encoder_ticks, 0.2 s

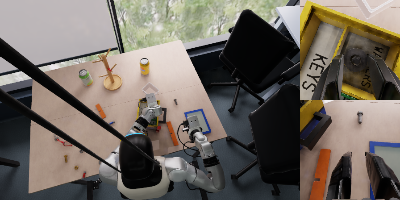R joints 27 -58 -39 -38 70 44 3, 244 -253 100, 82 18 -54, 21 -98 -1, 18. L joints -84 -21 -4 63 -57 37 73, 372 -75 62, 55 11 -83, 17 -98 -1, 29. Camera -87 -39 1041, 46 -3 -89, -11 -99 -2
2354,1390,1608,1619,2847,2545,2084,18,1087,1810,2007,2763,1402,2463,2882,29

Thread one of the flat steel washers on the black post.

2354,1390,1608,1619,2847,2545,2084,18,1102,1811,2004,2747,1402,2468,2882,0
